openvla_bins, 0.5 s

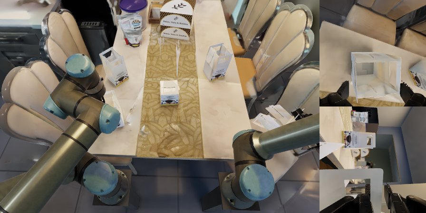R 669 29 913, -38 -83 41, 2 -45 -89, 27. L -255 -29 852, -5 29 95, -24 -93 27, 87. Camera 942, -2 -53 -85

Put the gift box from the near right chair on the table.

128 116 107 128 127 126 76 128 128 128 128 128 128 254
